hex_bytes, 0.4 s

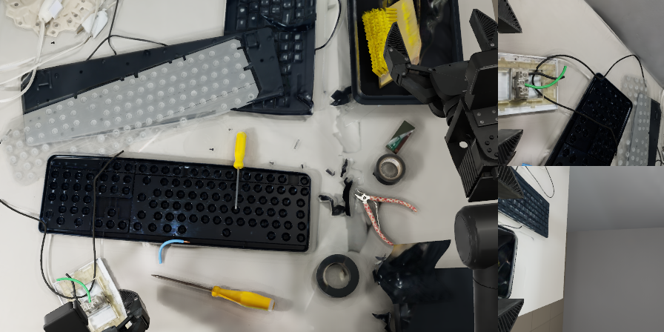R 256 856 457, -17 23 96, 98 0 18, 108. L -241 1046 64, -34 75 57, 86 0 51, 108. Camera 1091, 0 96 26, 100 0 0

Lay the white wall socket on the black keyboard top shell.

8008008008008008000007488019AC7FF802800000
